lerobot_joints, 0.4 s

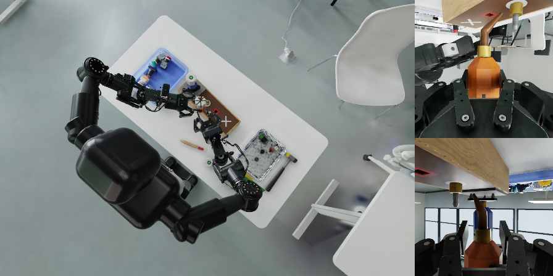R joints 58 -20 -13 82 -110 -21 -8, 389 36 139, 47 83 -31, -87 49 0, 42. L joints -62 38 18 -96 105 32 6, 396 53 187, 57 -79 -25, 81 59 0, 49. Camera 143 -203 1316, 14 11 -98, 65 -76 0
{"right_j1.pos": 58.2, "right_j2.pos": -20.2, "right_j3.pos": -12.6, "right_j4.pos": 82.1, "right_j5.pos": -109.5, "right_j6.pos": -21.5, "right_j7.pos": -7.5, "right_grip.pos": 48, "left_j1.pos": -62.1, "left_j2.pos": 38.0, "left_j3.pos": 17.9, "left_j4.pos": -95.5, "left_j5.pos": 104.9, "left_j6.pos": 31.6, "left_j7.pos": 5.6, "left_grip.pos": 56}

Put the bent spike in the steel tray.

{"right_j1.pos": 58.8, "right_j2.pos": -17.6, "right_j3.pos": -11.8, "right_j4.pos": 79.1, "right_j5.pos": -108.3, "right_j6.pos": -20.6, "right_j7.pos": -6.2, "right_grip.pos": 48, "left_j1.pos": -62.1, "left_j2.pos": 38.0, "left_j3.pos": 17.9, "left_j4.pos": -95.5, "left_j5.pos": 104.9, "left_j6.pos": 31.6, "left_j7.pos": 5.6, "left_grip.pos": 6}
